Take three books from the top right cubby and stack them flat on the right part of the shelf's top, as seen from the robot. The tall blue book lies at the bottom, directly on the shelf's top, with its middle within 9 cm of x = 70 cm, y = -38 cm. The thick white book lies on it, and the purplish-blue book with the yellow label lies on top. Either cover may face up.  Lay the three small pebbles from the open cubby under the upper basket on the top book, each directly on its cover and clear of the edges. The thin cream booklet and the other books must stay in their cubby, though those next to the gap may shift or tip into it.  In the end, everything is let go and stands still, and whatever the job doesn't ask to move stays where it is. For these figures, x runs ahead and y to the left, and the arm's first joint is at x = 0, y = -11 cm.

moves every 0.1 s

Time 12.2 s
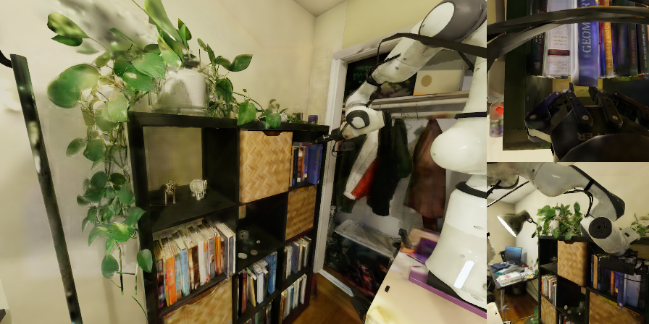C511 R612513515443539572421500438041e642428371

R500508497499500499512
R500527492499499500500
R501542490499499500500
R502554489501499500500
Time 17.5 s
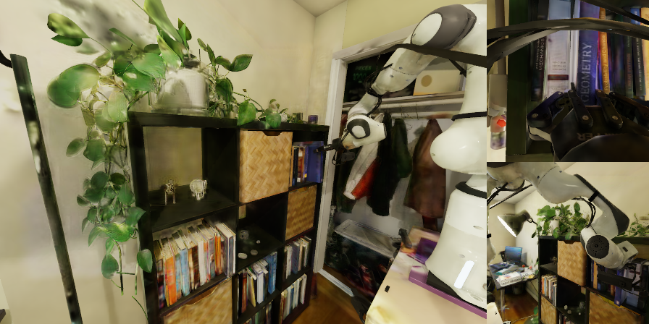C511 R613527512442540571422499437030e643429375

R511479495486502489490
R514473491481503484490
R516471487479503481490
R516471485479504480490
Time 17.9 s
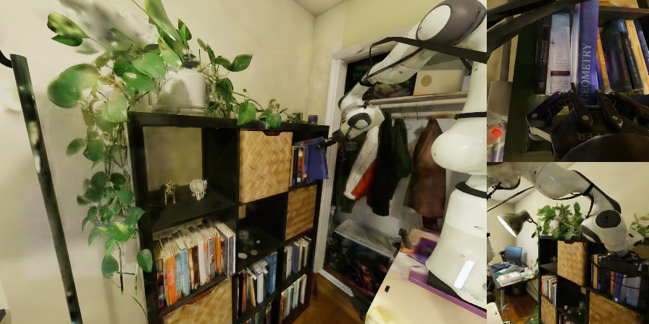C511 R615522511446557562423497436030e642428372

R518475482481504481490
R516481485487504485490
R518483483487504485490
R517485482485503485490
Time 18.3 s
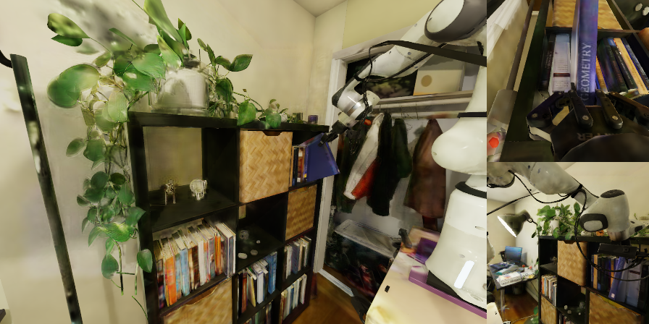C511 R619517507460578549421498438030e642426366

R518486481482502483490
R524485474488501488490
R530481471495501492490
R524478480501501496490
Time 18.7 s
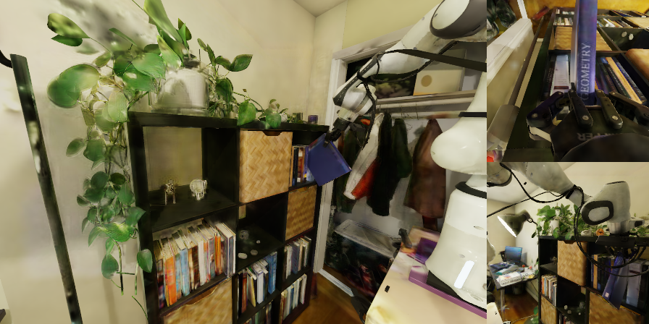C511 R624518499469588535421496439030e643425363

R526476474503500497490
R526475468504500498490
R530475462504500498490
R534475458505499498490
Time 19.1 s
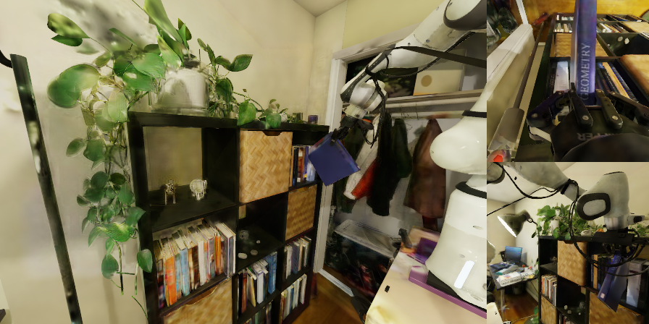C511 R630515492469589534420495440030e644424355

R536472456505499497490
R536470456506499497490
R527473467506499497490
R524459472504505501490
